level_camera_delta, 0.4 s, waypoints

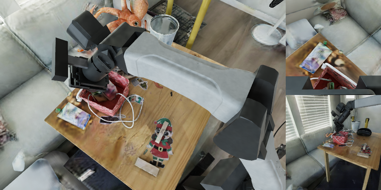R -156 431 249, -67 74 1, -16 -15 98, 27. Camera 545, 1 89 45, 100 -1 0

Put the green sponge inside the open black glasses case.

R500535502497503496499
